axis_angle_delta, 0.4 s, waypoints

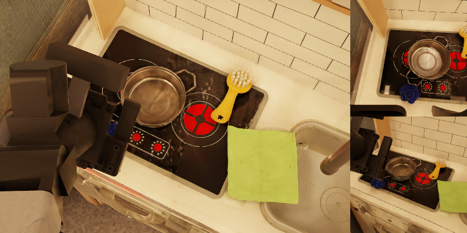R 211 82 74, 60 5 -80, 7 -100 -1, 74. Camera 75 -113 766, 29 15 -94, 44 -90 0

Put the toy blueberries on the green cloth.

position: 1.8 0.2 -5.3; rotation: -0.14 0.05 0.99 3.9
